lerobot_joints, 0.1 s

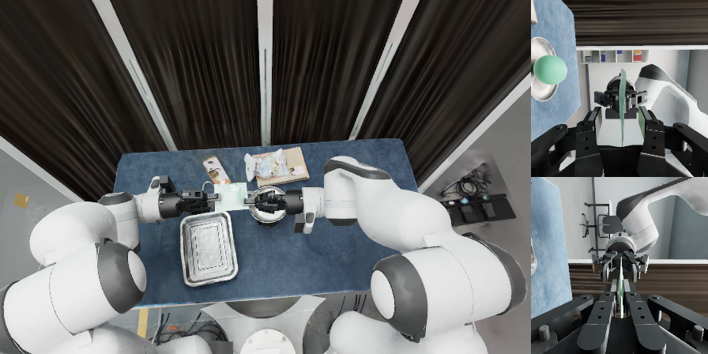R joints -43 8 48 -146 95 100 73, 421 35 279, 6 100 -1, 0 1 100, 5. L joints 17 10 2 -140 -76 82 16, 433 132 278, 5 -100 0, 0 0 100, 42. Camera 50 -4 1171, 45 -1 -89, -5 -100 -1
{"right_j1.pos": -42.6, "right_j2.pos": 8.2, "right_j3.pos": 48.3, "right_j4.pos": -146.1, "right_j5.pos": 94.6, "right_j6.pos": 99.7, "right_j7.pos": 72.7, "right_grip.pos": 6, "left_j1.pos": 17.4, "left_j2.pos": 10.1, "left_j3.pos": 2.1, "left_j4.pos": -139.9, "left_j5.pos": -75.8, "left_j6.pos": 81.7, "left_j7.pos": 15.9, "left_grip.pos": 50}

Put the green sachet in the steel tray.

{"right_j1.pos": -42.6, "right_j2.pos": 8.8, "right_j3.pos": 48.3, "right_j4.pos": -145.8, "right_j5.pos": 94.5, "right_j6.pos": 99.8, "right_j7.pos": 72.4, "right_grip.pos": 0, "left_j1.pos": 16.8, "left_j2.pos": 9.2, "left_j3.pos": 1.6, "left_j4.pos": -140.7, "left_j5.pos": -77.6, "left_j6.pos": 82.7, "left_j7.pos": 15.5, "left_grip.pos": 3}
